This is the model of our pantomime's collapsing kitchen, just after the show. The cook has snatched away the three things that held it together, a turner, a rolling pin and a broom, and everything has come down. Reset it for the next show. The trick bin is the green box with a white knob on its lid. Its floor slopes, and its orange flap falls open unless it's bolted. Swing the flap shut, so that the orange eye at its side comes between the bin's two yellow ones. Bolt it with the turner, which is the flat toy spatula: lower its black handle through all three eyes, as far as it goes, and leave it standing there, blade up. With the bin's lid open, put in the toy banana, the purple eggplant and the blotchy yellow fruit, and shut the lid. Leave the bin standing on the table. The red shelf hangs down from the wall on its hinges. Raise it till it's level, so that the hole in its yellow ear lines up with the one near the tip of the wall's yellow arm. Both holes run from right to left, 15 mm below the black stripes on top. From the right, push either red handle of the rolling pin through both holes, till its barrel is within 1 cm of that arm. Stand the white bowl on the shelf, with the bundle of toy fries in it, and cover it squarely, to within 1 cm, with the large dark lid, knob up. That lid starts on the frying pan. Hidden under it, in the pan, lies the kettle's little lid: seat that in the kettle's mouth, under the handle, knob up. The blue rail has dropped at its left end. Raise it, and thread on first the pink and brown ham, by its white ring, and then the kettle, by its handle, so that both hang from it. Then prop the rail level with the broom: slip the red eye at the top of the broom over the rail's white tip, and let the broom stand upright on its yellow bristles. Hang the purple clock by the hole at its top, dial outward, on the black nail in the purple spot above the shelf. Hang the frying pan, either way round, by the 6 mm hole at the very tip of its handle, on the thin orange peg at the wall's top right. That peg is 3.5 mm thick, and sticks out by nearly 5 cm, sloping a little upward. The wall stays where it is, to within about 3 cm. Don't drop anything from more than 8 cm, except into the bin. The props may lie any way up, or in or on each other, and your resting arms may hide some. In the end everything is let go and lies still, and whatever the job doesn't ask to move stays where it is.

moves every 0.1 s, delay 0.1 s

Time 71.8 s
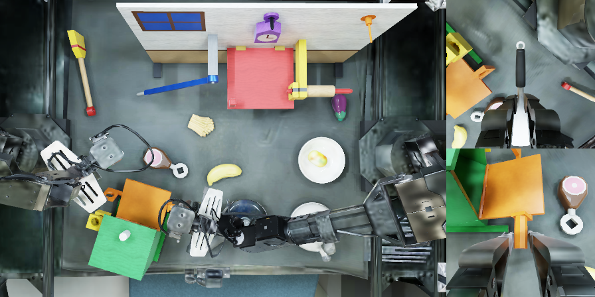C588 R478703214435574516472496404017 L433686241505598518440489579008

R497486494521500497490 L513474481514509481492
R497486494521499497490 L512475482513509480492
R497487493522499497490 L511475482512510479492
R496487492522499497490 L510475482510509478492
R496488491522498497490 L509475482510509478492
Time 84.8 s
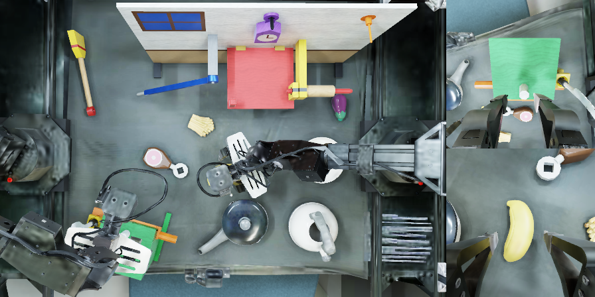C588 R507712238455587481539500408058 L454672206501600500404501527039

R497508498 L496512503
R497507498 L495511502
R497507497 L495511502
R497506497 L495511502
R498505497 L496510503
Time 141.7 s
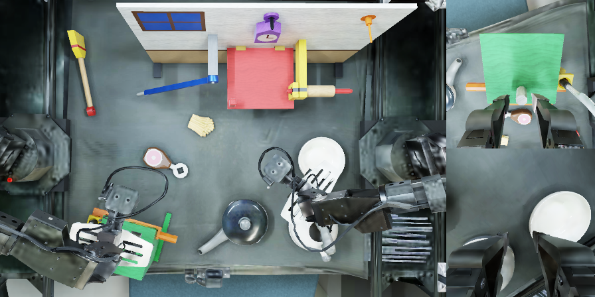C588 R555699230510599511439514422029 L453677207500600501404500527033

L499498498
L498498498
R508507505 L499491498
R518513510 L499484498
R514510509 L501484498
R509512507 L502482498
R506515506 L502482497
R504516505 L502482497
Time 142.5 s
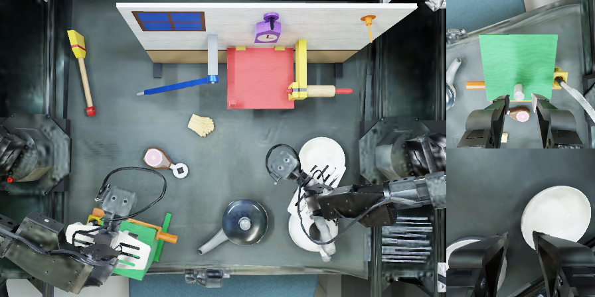C588 R560704232510599511440515422029 L452674207499600502404498527033

R503513505 L502485497
R503512504 L502486498
R502511503 L502487498
R502511503 L502487498
R501510504 L502487498
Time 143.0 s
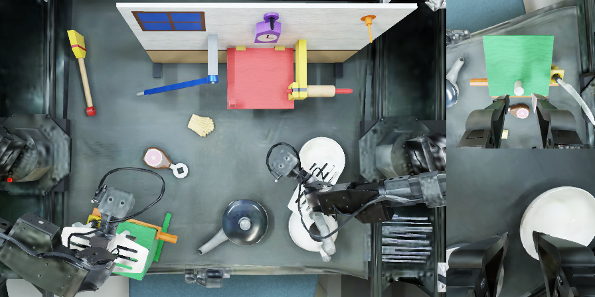C588 R561710233509599511440514421029 L452670207499600502404498527033

R501509504 L503487498
R501509503 L503488498
R502508503 L503488498
R501505502 L502490497
R502502503 L502492498
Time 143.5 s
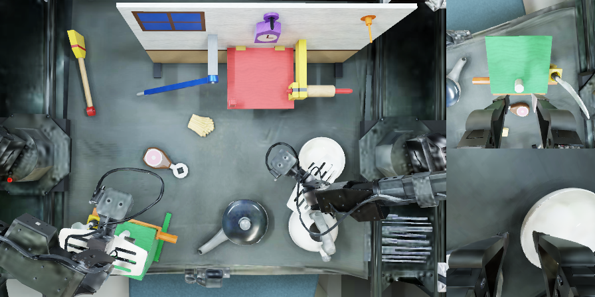C588 R561713233509599511440514421029 L452668207499600502404498527033

R501501503 L502493498
R501501502 L502493498
R501501502 L502494498
L502495498
L501497499
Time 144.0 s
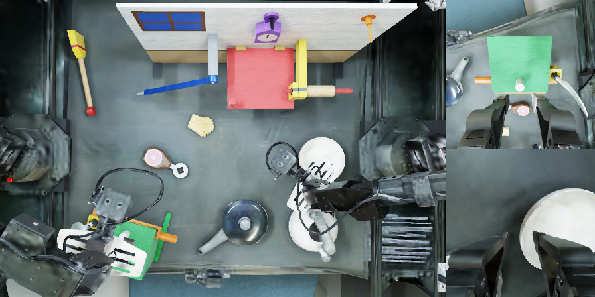C588 R562713233510599511440514422029 L453666207500600502404499527033

hold
hold
R500500500500500500472
R499499500500499500472
R499499500500499500485
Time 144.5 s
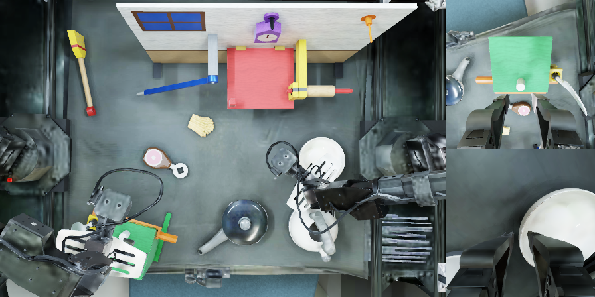C588 R562713234510599511440514422003 L453666206500600501404500527033

hold
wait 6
R499482500
R499464500
R492449503499497503498
R486443506499494505498
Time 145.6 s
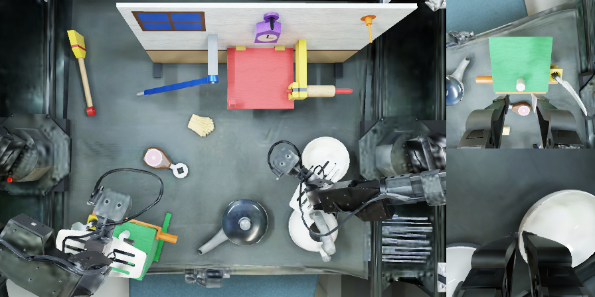C588 R562706234511599511441515421003 L453666206500600501404500527033

R475445512499488507498
R468448515499484508498
R462451518500482508498
R459452519501481508498
R458454519502481508498
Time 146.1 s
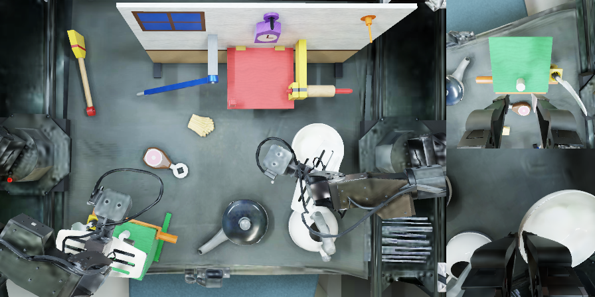C588 R550683240500599510463510408003 L453666206500600501404500527033

R457456519502481507498
R458461524503481505498
R458465529503481504498
R465474533503483503498
R471480534504485502498
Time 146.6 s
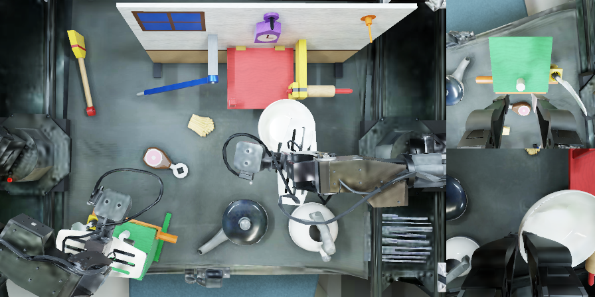C588 R533668251490599512493511401003 L453666206500600501404500527033

R476485531503488502498
R481491533503490499498
R486497537503491497498
R489499536503492496498
R492498525502495498498
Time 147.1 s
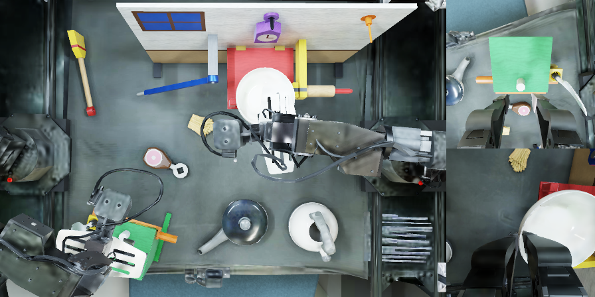C588 R527666265492599514510515402003 L453666206500600501404500527033

R496502518501498499498
R499505514500500499498
R501506514500501499498
R501506512500501499498
R501506510
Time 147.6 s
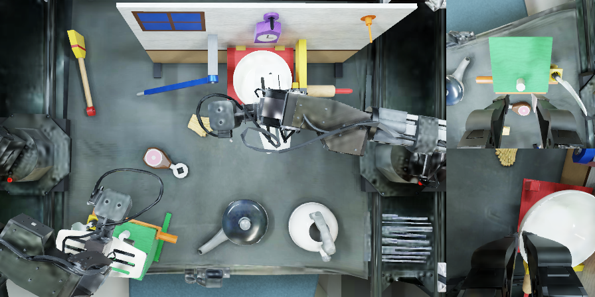C588 R527669274496599515512515402003 L453666206500600501404500527033

R502507508500500499498
R502506507
R502506506500500499498
R501505506500500499498
R501505506
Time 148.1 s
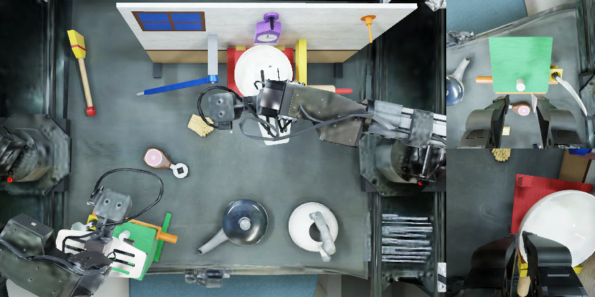C588 R528671277498599515513515402003 L453666206500600501404500527033

R501503504
R500501502
hold
hold
hold
R500505500499500500498
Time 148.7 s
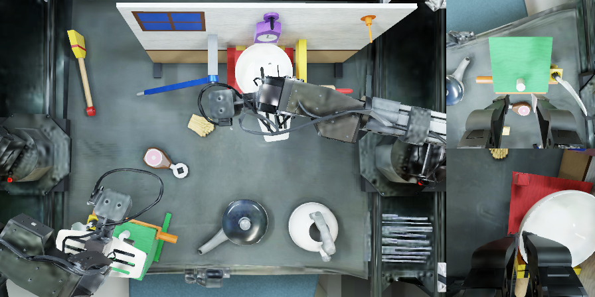C588 R528672278499599515513515402003 L453666206500600501404500527033

R499509500
R499511500498500500498
R499508501
R500506501
R499507501498500501498
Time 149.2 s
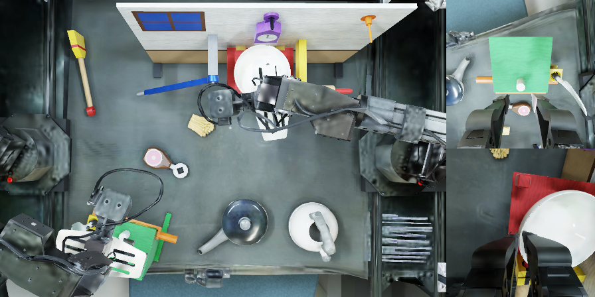C588 R528675278499599513513513402003 L453666206500600501404500527033

R499508500
R499509500
R500507500498500500498
R500504500
R500502500
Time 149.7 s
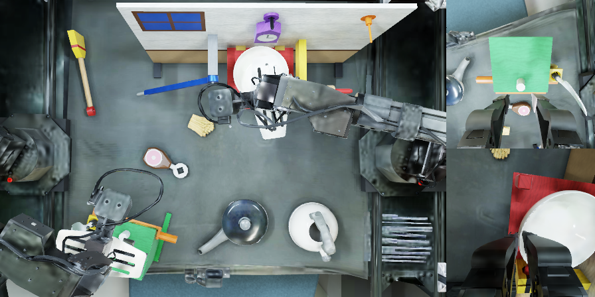C588 R528678278498599511513511402003 L453666206500600501404500527033

R500502499
R500502500
R500502500
R500502500
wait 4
R501501500500500500517
R500501500500500500517
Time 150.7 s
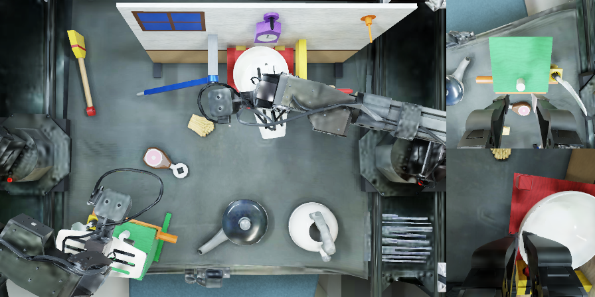C588 R528679278498599510513510401006 L453666206500600501404500527033

R500499501501500500513
R499497500
R499498499
R499498498
R499498499
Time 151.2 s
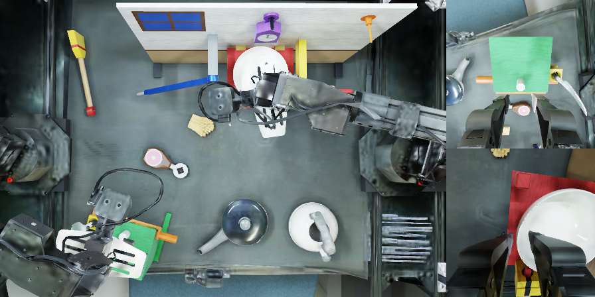C588 R528679279499599510513510401019 L453666206500600501404500527033

R499483498 L503503504501495501500
R500468496 L507507509502491501500
R498463496 L508508511502490501500
R501463486500494502500 L510512515503488502500
R505465476500488501500 L511514517504486503500
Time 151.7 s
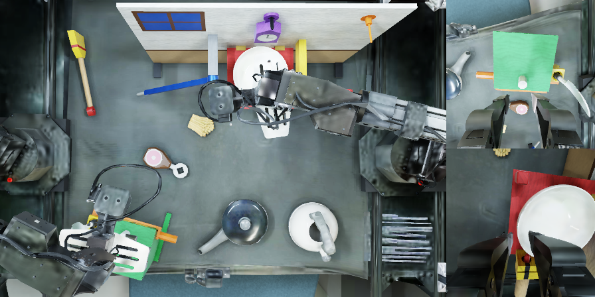C588 R529672278501599510513510401019 L454667208500600502402500519033

R503473478500489501500 L508513515503489503500
R505484474500487501500 L508513515503488502500
R509493469499483500500 L509514517503486503500
R513498462499479499500 L510517520504484504500
R515503459499477498500 L511518522504483504500
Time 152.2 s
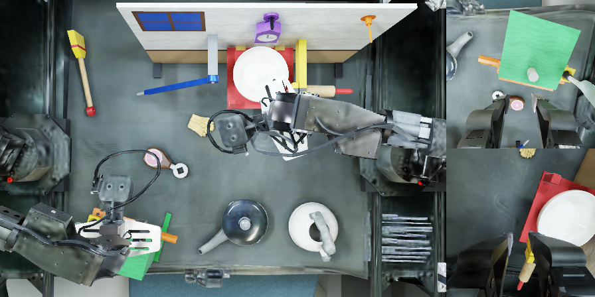C588 R533665265499600510537509408019 L459671215497600505400497497033

R516505460499478498500 L511518522504483503531
R516505460499478498500 L511517521504483503531
R516505461499478498527 L510517522504483503518
R516506461499477498527 L510517522504483503500
R516507461498477498517 L511516521504483503500
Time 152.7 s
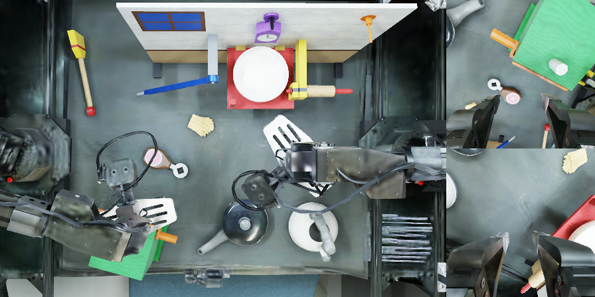C588 R540668249500600509567507426043 L463677223492599509404495472063

R517507462498478498500 L511516521504483503500
R517507462498478498500 L512515521504484502500
R517508462498478498500 L512515521503483501500
R518509462499478498500 L512515521503483502500
R519508463499477498500 L511515521503483502500
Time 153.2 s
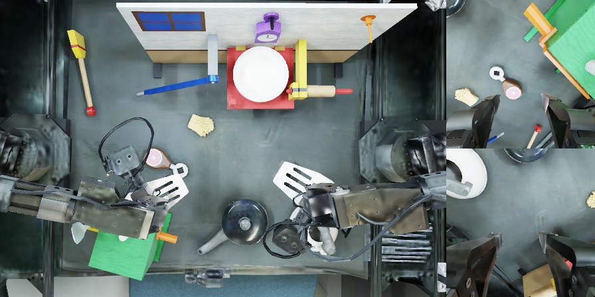C588 R546670234500600506586503450046 L467682230487599511413494451063

R519508462498477498500 L511514520503483502500
R519508463498478498500 L511514521504483502500
R519509464498478498500 L511514521504484502500
R520509463498477498500 L510515521503484502500
R520509464498477498500 L510515521503483501500
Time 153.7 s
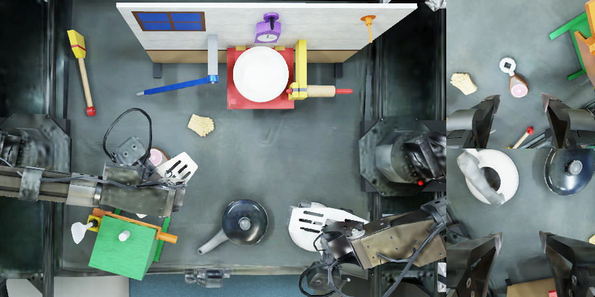C588 R555674217500600504599500486046 L472689238482598511430495429063

R521508464498477498500 L510515522503483501500
R519508467499479499500 L509513521503484501500
R517508471499482499500 L508511518503486501500
R515508476499486498500 L506510515502489502500
R510507486500491498500 L504506510501493501500
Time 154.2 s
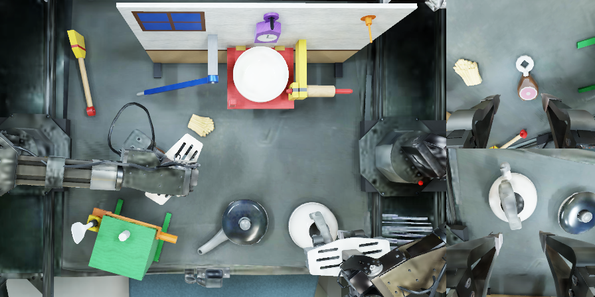C588 R562676204500600502599500515046 L476694245479597511447498415063

R508507489500493498500 L503505509501494501500
R508506489500493498500 L502505508501494501500
R508506488500493498500 L502505508501494501500
R508506489500493498500 L502504508501495501500
R507505491500494498500 L501504508501495501500
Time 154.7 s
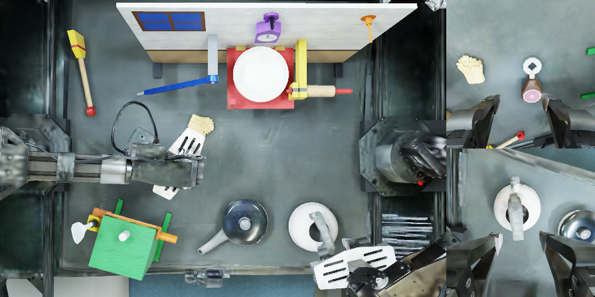C588 R565677200500600501597500525046 L477695247477597510454498411063

R506505492500495499500 L501504507501495501500
R506505492500495499500 L501503507501495501500
R506506491500494498500 L501504507501496501500
R505505494501496498500 L500502506501497501500
R504504497 L499502505
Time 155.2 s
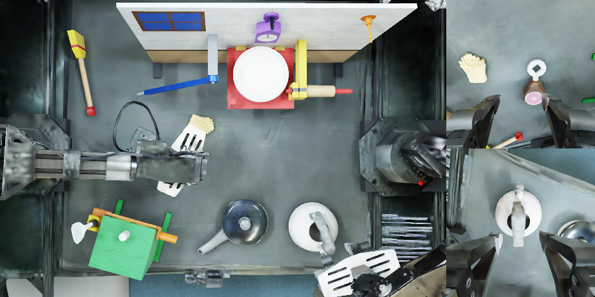C588 R566678197500600500595500531046 L478697248477597510458499409063

R503504498 L499501504
R502503499 L499501504
R502503499 L499501504
R502503499 L498500504
R501503499 L499500503
R501501499
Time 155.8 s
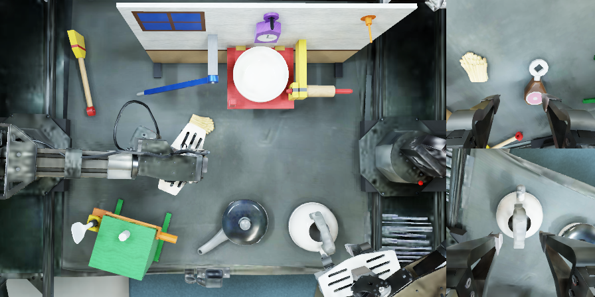C588 R567679197501600501595499532046 L478697249476596510459499409063

hold
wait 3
R500505500 L506504511
R500510500 L513507522
R500514500 L517511531
R500515500 L518512533500501499500
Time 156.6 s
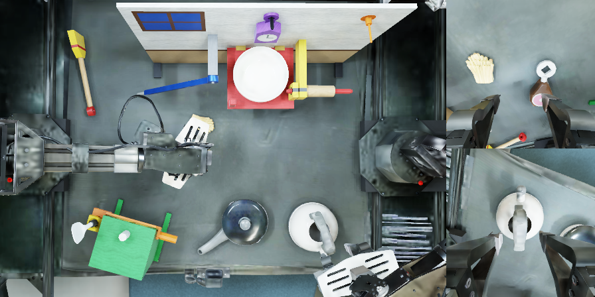C588 R567681197501600501595498533046 L481699255475596510460499408063

R500515500 L518514531
R500515501 L517515529
R500511500 L511510519
R501509500 L507513514
R501509501 L506515510
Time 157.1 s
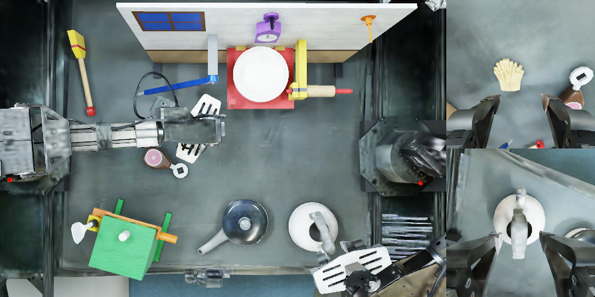C588 R567686196501600501595498533046 L486705266475596510459499409063

R501510501 L505516510
R501508501 L504510508
R500506500 L502509505
R500506500 L501509502
R501506501 L500509501
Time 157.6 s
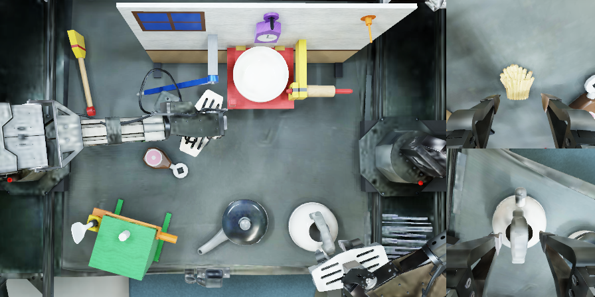C588 R567689196501600501595498533046 L488711269476597510459500409063

R501506501 L498509501
R501505501 L496509501
R501505501 L495510500
R501505501 L494510500
R501504501 L494508501
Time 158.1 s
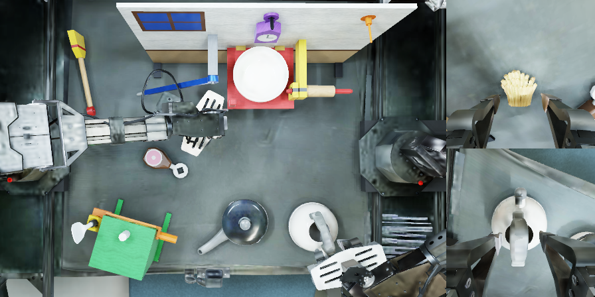C588 R567690196501600501595498533046 L488713270477597510459500409063

R500503501 L495505500
R500502501 L495503500
L495502500
L495502500
L495502500
L497501500
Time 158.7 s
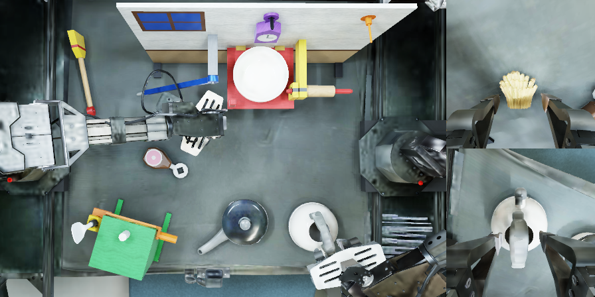C588 R567691196501600501595498533046 L488715270477597510459500409063

hold
hold
hold
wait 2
R500499500500501500460 L501499499500501500460
R500500500500501500460 L500500500500501500460
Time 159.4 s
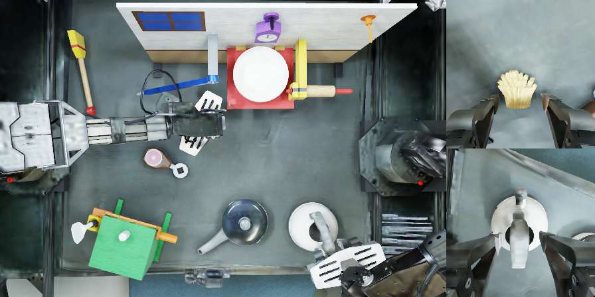C588 R567691196502600501595498532033 L487715270476596510458499409050

R500500500500500500468 L500500499500500500460
R500500500500500500477 L500500499500500500460
R500500501500500500477 L500500499500500500460
R500499500500500500477 L500500499500500500460
hold
